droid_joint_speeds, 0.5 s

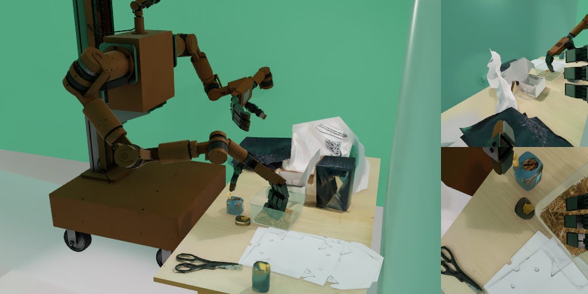R joints 136 -82 -114 -58 47 55 -33, 507 -161 111, -62 -34 -70, -78 32 54, 114, tips -129 -31 147, -225 -161 111, -200 -191 108, -173 -219 95. L joints -97 -54 -119 84 -105 -135 -20, 411 432 268, 93 2 -36, 15 -93 32, 121, tips -131 38 143, -217 178 106, -192 209 104, -162 233 93. Camera 982 -1742 915, -32 88 -34, 94 34 0

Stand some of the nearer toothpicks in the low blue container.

[0.00, -0.01, 0.00, 0.00, -0.01, -0.01, 0.01, 0.00, 0.000, 0.000, 0.000, 0.000, 0.000, 0.000, 0.000, 0.000, 0.000, 0.000, 0.000, 0.000, 0.00, 0.00, 0.00, 0.00, 0.00, 0.00, 0.00, 0.00, 0.000, 0.000, 0.000, 0.000, 0.000, 0.000, 0.000, 0.000, 0.000, 0.000, 0.000, 0.000]
